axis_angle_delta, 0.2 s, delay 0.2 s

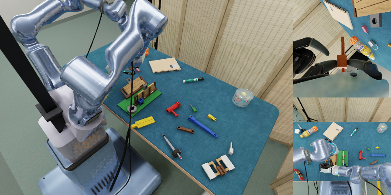R 354 112 187, 93 20 -32, -37 63 -68, 17, tips -6 76 132, -4 117 139, -12 86 85, -30 85 81, -49 91 78. L 368 94 209, -40 57 -72, 53 -50 -69, 30, tips -8 68 135, -6 122 142, 5 86 86, 23 87 81, 41 93 79. Camera -130 -521 780, 49 47 -73, 68 -73 0

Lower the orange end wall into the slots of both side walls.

right position: 0.0 0.0 0.0; rotation: -0.12 0.93 0.35 0.1; gripper: 0.0; thumb: 0.0 0.0 0.0; middle: 0.0 0.0 0.0
left position: 0.0 -0.4 0.3; rotation: -0.22 0.97 -0.06 0.2; gripper: 3.5; thumb: 0.0 0.1 0.0; index: 0.0 -0.1 0.0
